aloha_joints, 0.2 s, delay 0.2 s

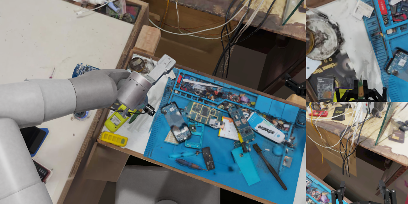R joints -4 15 23 -116 -12 55 51, 459 -336 157, 79 21 -58, 27 -96 1, 70. L joints -93 30 126 -97 -132 39 34, 387 113 11, 10 -6 -99, -57 -82 0, 11. Camera 155 71 985, 25 1 -97, 4 -100 0
[-1.631, 0.524, 2.191, -1.688, -2.306, 0.687, 0.600, 0.16, -0.076, 0.261, 0.401, -2.031, -0.207, 0.954, 0.882, 1.00]

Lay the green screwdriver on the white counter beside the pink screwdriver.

[-1.674, 0.546, 2.178, -1.722, -2.344, 0.714, 0.623, 0.00, -0.076, 0.261, 0.401, -2.031, -0.207, 0.954, 0.882, 1.00]
